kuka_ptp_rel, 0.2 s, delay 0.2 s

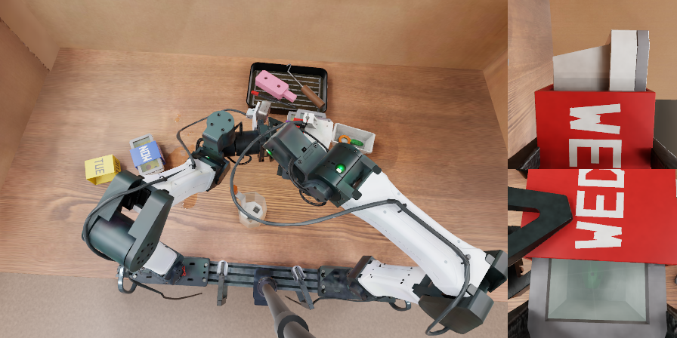R joints 52 81 83 -73 29 52, 247 -70 262, 56 -8 -82, -12 -99 1, 70. L joints -26 93 42 49 54 -88, 307 -49 244, 17 -99 -1, 1 -1 100, 55. Camera -19 39 858, 37 1 -93, 6 -100 1

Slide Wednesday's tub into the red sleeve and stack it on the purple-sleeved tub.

R: PTP_REL {A1 -0.08, A2 0.02, A3 0.13, A4 -0.06, A5 0.10, A6 -0.03}
R: GRIP(30.2)
L: PTP_REL {A1 0.03, A2 0.12, A3 0.04, A4 0.12, A5 0.15, A6 -0.03}
L: GRIP(14.0)
